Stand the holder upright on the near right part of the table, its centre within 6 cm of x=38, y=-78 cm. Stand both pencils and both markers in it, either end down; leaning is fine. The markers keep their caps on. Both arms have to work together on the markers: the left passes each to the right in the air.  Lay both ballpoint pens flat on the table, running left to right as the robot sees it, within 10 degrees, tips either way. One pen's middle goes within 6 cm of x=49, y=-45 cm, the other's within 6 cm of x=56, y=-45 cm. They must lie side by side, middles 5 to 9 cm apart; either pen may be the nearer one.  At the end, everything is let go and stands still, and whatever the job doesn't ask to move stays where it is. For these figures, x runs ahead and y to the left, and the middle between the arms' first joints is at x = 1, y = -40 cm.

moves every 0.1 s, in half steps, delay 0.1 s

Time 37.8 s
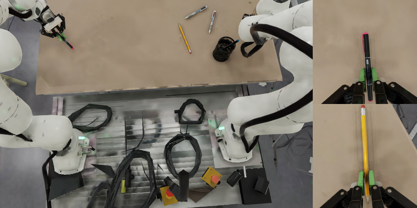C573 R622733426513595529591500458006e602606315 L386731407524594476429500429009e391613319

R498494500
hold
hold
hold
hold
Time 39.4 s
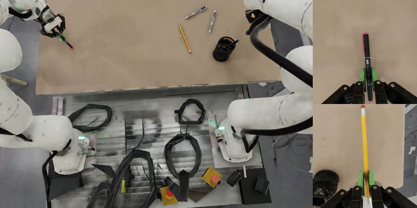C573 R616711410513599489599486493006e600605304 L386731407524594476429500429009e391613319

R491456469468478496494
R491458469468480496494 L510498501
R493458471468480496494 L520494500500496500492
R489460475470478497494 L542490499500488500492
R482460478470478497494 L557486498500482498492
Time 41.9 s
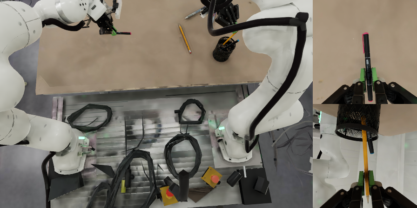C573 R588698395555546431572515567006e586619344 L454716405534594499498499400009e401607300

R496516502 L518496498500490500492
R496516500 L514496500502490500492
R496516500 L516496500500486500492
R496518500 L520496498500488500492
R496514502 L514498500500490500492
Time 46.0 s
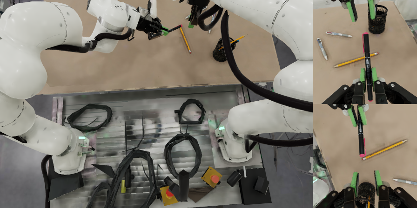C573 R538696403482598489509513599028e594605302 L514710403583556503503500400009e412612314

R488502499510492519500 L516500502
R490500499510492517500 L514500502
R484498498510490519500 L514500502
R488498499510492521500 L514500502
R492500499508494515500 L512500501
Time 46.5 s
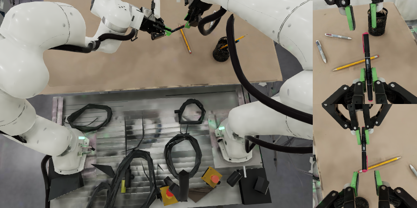C573 R534696403464593496499504600028e597605296 L517710402583556503503500400009e413613315

R492500499507496513500 L508498501
R494502497503498506500 L506500501
L504500502
hold
hold
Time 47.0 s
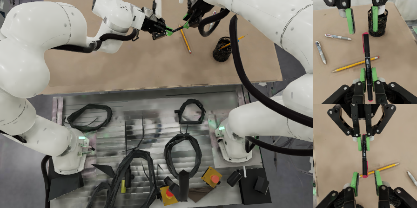C573 R533696403458591498497500600028e598605295 L518710403583556503504500400009e413613315

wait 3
R498506500
R494512499
R490518499
R490518499
R492514499
R492512499
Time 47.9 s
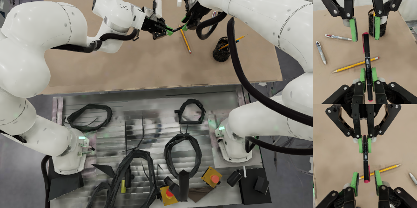C573 R531699403458591499496500600028e598605295 L519710403583556503504500400009e413613315

R492510499
R492512501500500500472
R494512501500500500472
R494508499500500502475
R496504500500500502484
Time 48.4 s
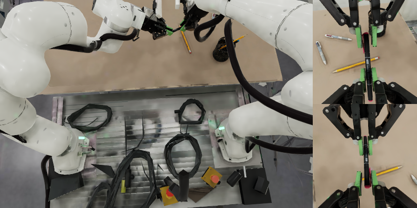C573 R530702402458591499496500600014e597605296 L519710403583556503504500400009e413613315

R498500498500498502489
R498500498500500500489
R498500498498500500489
hold
hold
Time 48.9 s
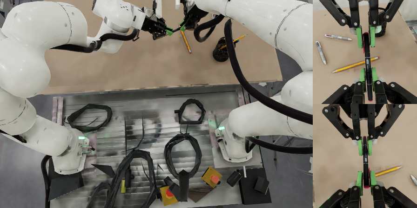C573 R530702402458591499496499600012e597605296 L519710403583556503503500400009e414613315

hold
hold
L500498500500498500519
L500498500500498500519
L488490499500500500519
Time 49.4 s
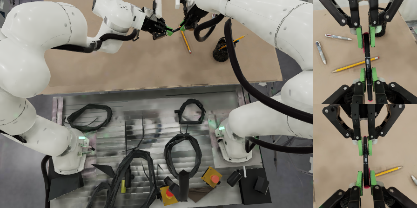C573 R530702402458591498496500600011e597605297 L519710403583556503504500400014e413613315

R502500504 L474490495500502502511
R511496505502502498490 L448484494
R520494500501502494490 L435480491
R516496498 L455490491
R531490491499502490490 L455498489
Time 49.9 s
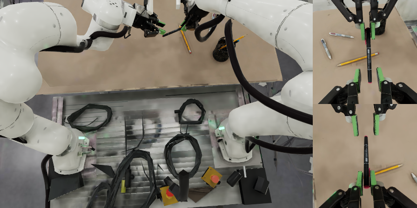C573 R531701402460592498497500600011e597605296 L509705403583556504504500400029e409610310

R554488488500504484490 L447504490
R570480484500504478490 L425500489
R569478482500504478490 L427496488
R566482485499506478490 L433500488
R568482486499506478490 L433500488
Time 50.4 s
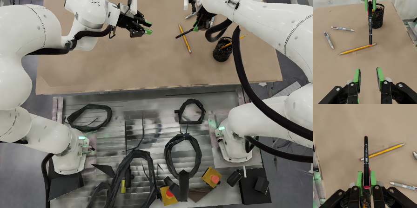C573 R545698399475597499500501600011e599606288 L494703402583556504504500400029e404608304

R568480486500504478490 L429498488
R564480485500504478490 L431498488
R566482485499506478490 L433498488
R568482486499506478490 L433500488
R568478488500504478490 L435500487
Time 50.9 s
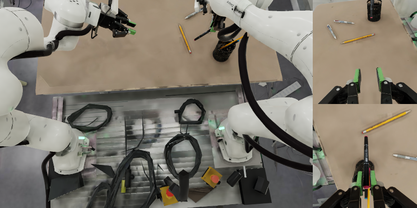C573 R563693395494600498505502600011e599607281 L476702401583556504504500400029e400606297

R566478485500504478490 L437500487
R566480483499506478490 L443498487
R566480485498506480490 L447500490
R568478488500504480490 L455500491
R566480485500504478490 L459502491
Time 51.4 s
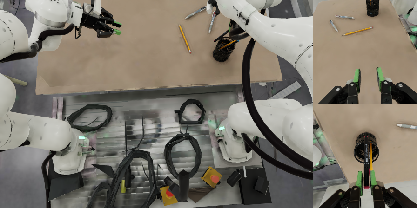C573 R580688391513599497510501599011e598608276 L461701399583556504504500400029e397605293

R556492486500504480490 L465500490
R544506489500504484490 L467502490
R521530496499502490490 L469502490
R502546500 L471502491
R490556503 L473500491
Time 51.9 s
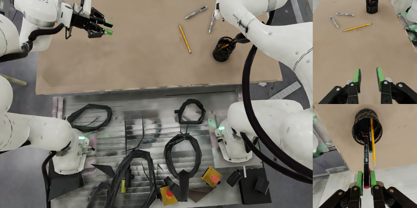C573 R591690388526596496513501599011e596609274 L453700399583556503504500400029e395605292

R492552503 L475500491
R492544503 L481502492
R492540503 L487504492
R492534503 L495504493
R494530503 L497504494
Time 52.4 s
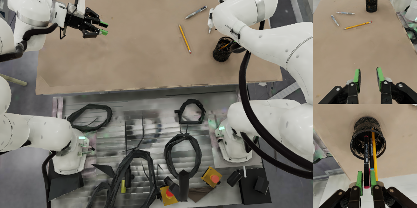C573 R588702389527596496513501599011e596608277 L448700398583556503504500400029e395605291

R498516502 L499504494
R498516502 L499504494
R498516502 L498502496
R496518502
R498514504
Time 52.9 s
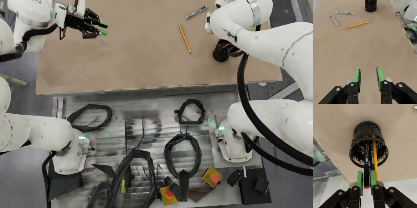C573 R587708389527596496513501599011e596608279 L448700397583556503504500400029e395605291

R498512504
R498516502
R500512502
R500508502
R500506502
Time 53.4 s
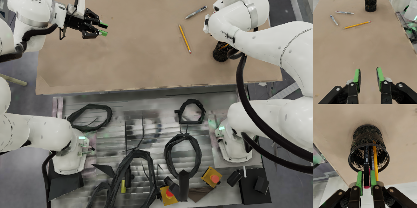C573 R586711389527596496513501599011e595607281 L448700397583556503504500400029e395605290

R500506502
hold
hold
hold
hold
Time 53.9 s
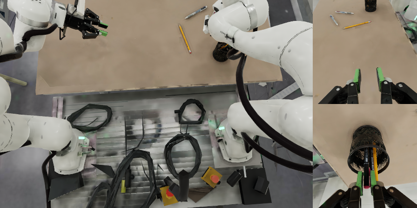C573 R586712389527596496513501599011e595607282 L448700397583556503504500400029e395605290

hold
R500500500500500500517
R500500500500500500517
R496486500500502500517
R492474501500502500509
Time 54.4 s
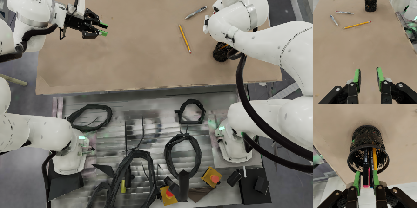C573 R586711389527596496513500599024e595607282 L448700397583556503504500400029e395605290

R475464503502506502500
R463466506504512504500
R450490512503518506500
R446512518503524506500
R441528521505528509500
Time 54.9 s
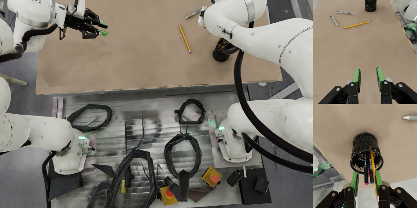C573 R578706392523597497524497597029e595607282 L448700397583556503504500400029e395605290

R441524521507528509500
R441520520507526509500
R441522521505526509500
R445530522505528509500
R449534520507528509500
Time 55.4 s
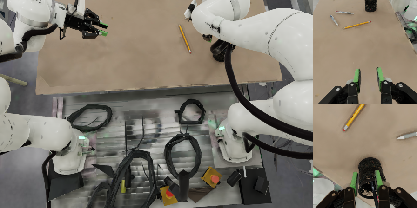C573 R562712397515599498549495587029e593605292 L448700397583556503504500400029e395605290

R454538517507526509500
R458540513507526509500
R464536514507528509500
R466534512507528509500
R471528511507528509500
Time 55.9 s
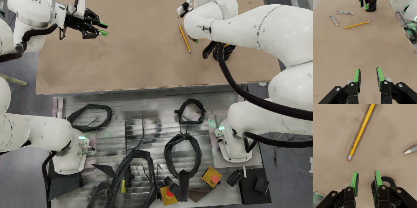C573 R551722401507600502570494571029e591605301 L448700397583556503504500400029e395605290

R475528509507528509500
R477524507507526509500
R479522508507526509500
R487512505504516504500
R491510505504514504500
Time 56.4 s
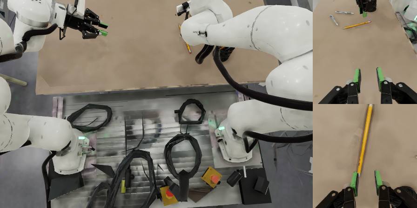C573 R544728403501600507586496551029e590606305 L448700397583556503504500400029e395605290

R489510507504518504500
R487514505504516504500
R490512503504514504500
R493508505506514505500
R494510503504516504500
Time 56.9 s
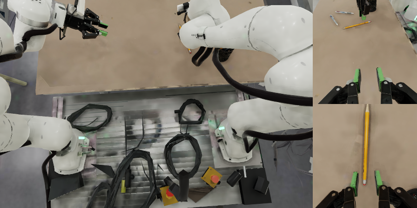C573 R542730404498599510592498539029e589606307 L448700397583556503504500400029e395605290

R494508503502510504500
R494506503502506502500
R496506504502508502500
R498504502
hold
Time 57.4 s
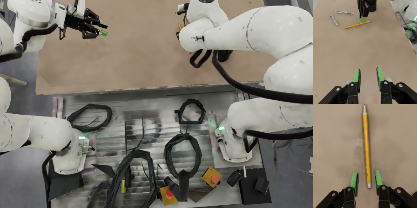C573 R540732405496599513595500530029e589606308 L448700397583556503504500400029e395605290

hold
hold
hold
R500508500
R502514500
R502528502
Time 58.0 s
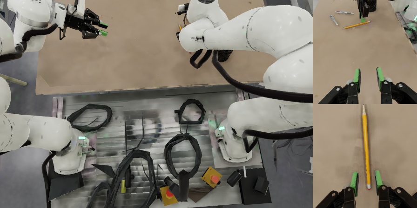C573 R540733405496599513596500530029e589606309 L448700397583556503504500400029e395605290

R504536502
R502532502502502500472
R502522502502502500472
R502508500500502500475
R500502500500502500484
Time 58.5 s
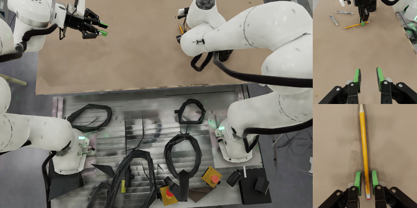C573 R541740406496599513596500529012e589607314 L448700397583556503504500400029e395605290

R502502500500500500493
R500502500500500500494
R500486500500500500494
R500470500500500500494
R500458498
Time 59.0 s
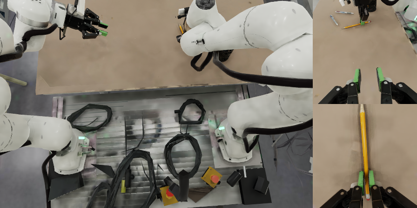C573 R541738406496599514596500529006e589607313 L448700397583556503504500400029e395605290

R500458496
R500478496
R500494498
hold
hold
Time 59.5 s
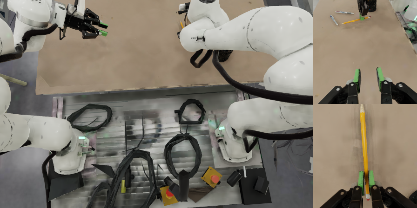C573 R541732406496599514596500529006e589606307 L448700397583556503504500400029e395605290

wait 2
R508488497496498498494
R517480494493496495494
R536454486483490488494
R547438477476484483494
R553428476472484481494
